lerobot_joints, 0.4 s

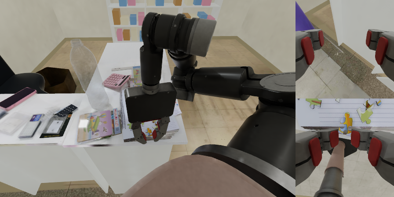R joints -27 87 -146 125 83 -131 -38, 267 -257 18, 0 0 -100, -53 -85 0, 24. L joints -87 -91 110 -93 22 46 -29, 607 413 -226, 74 0 -68, -1 -100 -2, 106. Torso joints 147. Base. Head -44 45. Camera 59 -54 532, 52 -48 -70, -68 -73 0
{"right_j1.pos": -27.3, "right_j2.pos": 87.3, "right_j3.pos": -145.8, "right_j4.pos": 125.5, "right_j5.pos": 83.0, "right_j6.pos": -130.9, "right_j7.pos": -38.1, "right_grip.pos": 23, "left_j1.pos": -87.1, "left_j2.pos": -90.9, "left_j3.pos": 109.9, "left_j4.pos": -92.7, "left_j5.pos": 22.1, "left_j6.pos": 46.3, "left_j7.pos": -28.7, "left_grip.pos": 100, "t1.pos": 147.1, "forward.pos": 0.0, "left.pos": 0.0, "turn_left.pos": 0.0, "pan.pos": -44.1, "tilt.pos": 44.9}

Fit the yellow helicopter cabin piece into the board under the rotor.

{"right_j1.pos": -24.4, "right_j2.pos": 85.6, "right_j3.pos": -141.5, "right_j4.pos": 120.8, "right_j5.pos": 85.3, "right_j6.pos": -130.5, "right_j7.pos": -34.5, "right_grip.pos": 22, "left_j1.pos": -87.1, "left_j2.pos": -90.9, "left_j3.pos": 109.9, "left_j4.pos": -92.7, "left_j5.pos": 22.1, "left_j6.pos": 46.3, "left_j7.pos": -28.7, "left_grip.pos": 100, "t1.pos": 147.1, "forward.pos": 0.0, "left.pos": 0.0, "turn_left.pos": 0.0, "pan.pos": -44.1, "tilt.pos": 44.9}
